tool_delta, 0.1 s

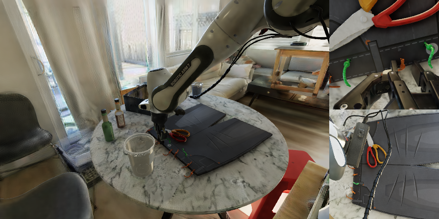R -34 486 629, 1 100 0, 36 0 -93, 28. Camera 515, -1 45 89, 100 3 0

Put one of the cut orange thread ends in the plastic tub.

R499499504500500501501
